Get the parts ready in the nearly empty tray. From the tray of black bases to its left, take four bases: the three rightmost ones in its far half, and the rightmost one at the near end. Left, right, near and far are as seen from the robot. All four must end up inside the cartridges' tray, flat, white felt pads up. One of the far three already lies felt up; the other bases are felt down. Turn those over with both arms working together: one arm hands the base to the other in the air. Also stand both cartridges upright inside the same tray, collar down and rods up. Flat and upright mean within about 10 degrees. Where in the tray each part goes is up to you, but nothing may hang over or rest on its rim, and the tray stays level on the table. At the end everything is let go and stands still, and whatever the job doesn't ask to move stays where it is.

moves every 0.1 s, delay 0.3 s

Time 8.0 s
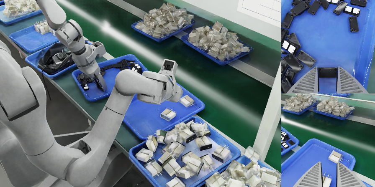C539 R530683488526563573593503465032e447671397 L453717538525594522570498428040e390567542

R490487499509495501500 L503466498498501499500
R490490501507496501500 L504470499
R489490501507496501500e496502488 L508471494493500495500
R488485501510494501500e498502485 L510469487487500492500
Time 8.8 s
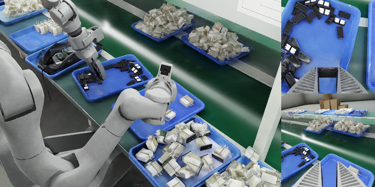C539 R521672489512543589597513480032e442673390 L455699534531594511569485429040e374556542

R486483501511494502500e497501484 L514469487484501489500
R490487497510495501500 L513469487484500489500e465516503
R489485498511494501500 L512469486484500490500e470518502
R487483500511494502500e498500490 L512470486484500490500
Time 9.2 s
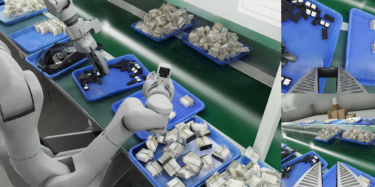C539 R515665489504530595598519490032e440673389 L460689528544590492564463433040e359559544

R488482500511494502500e500500486 L511473485484500490500
R490486497510495501500 L511472485483500490500
R490485498511495501500 L511472485483501490500
R488482499512494502500e500500491 L511473485484501490500
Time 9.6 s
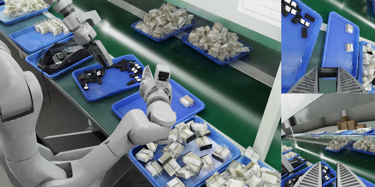C539 R510658490495515599598522502032e438673386 L465676522556578472557439444040e348564545

R488481499511494502500e502499487 L510474484484501490500
R489486499510495501500 L510473484483500490500
R488484499511495501500 L509474485483500491500
R487482500511494502500e503499493 L509474485484501491500e512505504
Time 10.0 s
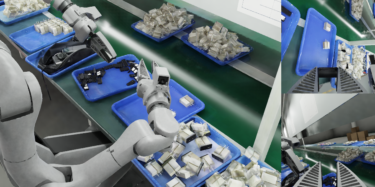C539 R504651489486498599596523514032e437673384 L470664516566560455545420460040e346568545

R488481500512494502500e506499489 L509475485484501491500
R490485499510495501500 L510475484484501491500
R489484499510495501500 L510475484483501491500
R488480499512494502500 L509476483483501491500
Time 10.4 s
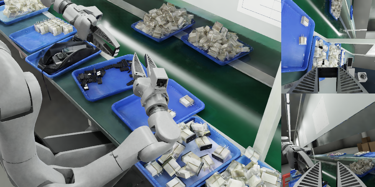C539 R498644489478482596594522526032e437673383 L475652510574537443531407480040e348571547

R490480500512494502500e508499496 L509479484485501491500
R495486500508497501500e510498485 L505489489491501495500
R499494499504499499500 L504493491492501497500
R496493499504498500500 L506487492491501495500
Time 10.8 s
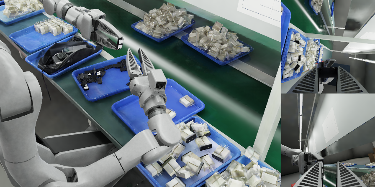C539 R492638489470467590591520538032e438673383 L480640504577511437517401503040e355575549

R496490499505497501500 L505489492492501495500
R497490499505498501500e510498489 L503492493494501497500
R499492500504499500500e511497482 L502496495496500498500
R502499499 L502495496496500498500
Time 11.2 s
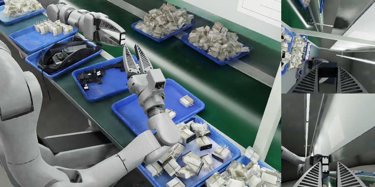C539 R490635489467461586589518542032e440673381 L482634500576497435509402515040e360578550

R501498499502500500500 L502495496496500498500
R500496499 L503495497497500498500
R500495499502499500500e510496486 L503495498497500499500
R500494499502499500500e513495482 L503495498497500499500
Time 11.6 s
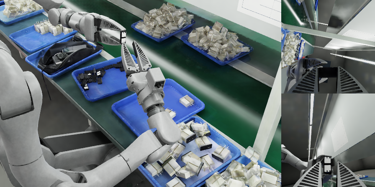C539 R489633489465457583588516545032e443672377 L483632498576491435506402521040e362580550

R503499499501500499500 L502495498498500498500
R502497499 L502496498498500498500
R502496500e507497491 L501498498
R502496500e507497491
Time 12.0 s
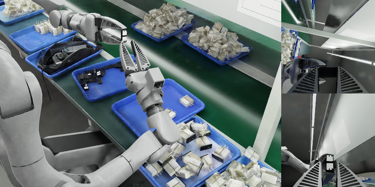C539 R487632489464455582587516547032e445671374 L484629497575486436504403525040e364581550

R504499499
R504498499
R504497499
R503497499
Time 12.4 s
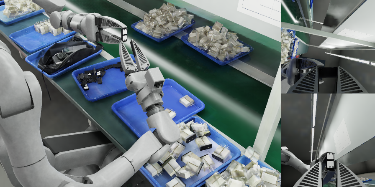C539 R487631489464454581587515548032e447671372 L484629497575485436503404526040e364582550

R502498500
hold
hold
hold
hold
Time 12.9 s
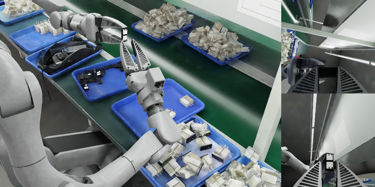C539 R488631489464454581587515547032e448670372 L484629497575485436503404526040e364582550

R499497504500498501500
R498493508500496501500
R496493510500496501500
R495493510500497500500e514495497
R495495509e512495493
R498498506
R498499503
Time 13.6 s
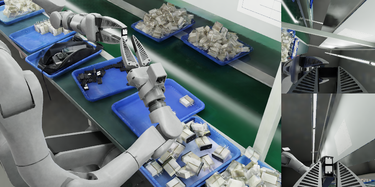C539 R487628492462453580585516550032e450670374 L484629497575485436503404526040e364582550

R497499503
R497499503e506497493
R497500502e506497493
hold
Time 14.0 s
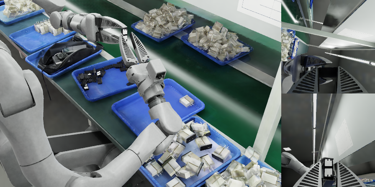C539 R487627494461454580585516551032e453669372 L484629497575485436503404526040e364582550

hold
hold
hold
R499500501500500500495
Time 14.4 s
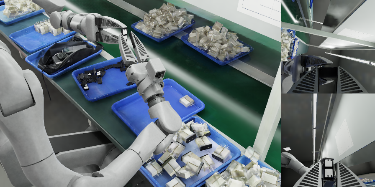C539 R486627494461454579585516551032e454668371 L484629497575485436503404526040e364582550

R500500501499500500495
R499500500500500500490
R499500500500499500490
R500500500500499500490e503498497
R500500500500500501491
R500501500500500500495
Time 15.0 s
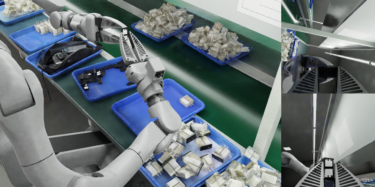C539 R486627495461454580585516551020e455668370 L484629497575485436503404526040e364582550

R500501500500500500495
R500501500500500500495
R500500500500500500505
hold
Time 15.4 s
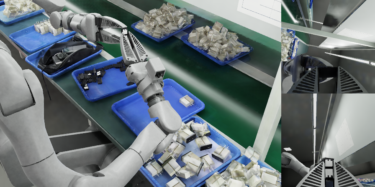C539 R486626495461454579584516551018e455668370 L484629497575484436502404526040e364582550

R501500499 L500500501499500500514
L499500502499500500509
R503499498 L497501503
R504498496 L496501503
R508500495499500499500e511493490 L492503507501500500500
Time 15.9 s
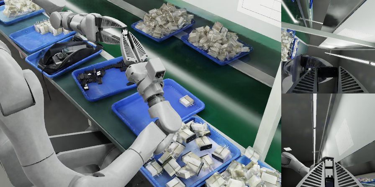C539 R486627495461454579584516551018e455668370 L484629497575484436502404527046e364582550

R513502494497501499500e514491488 L489505510
R516514501492502496500 L491515517505500503500
R517523508489502495500 L494525521509499506500
R512519508492501496500 L496518516508499504500
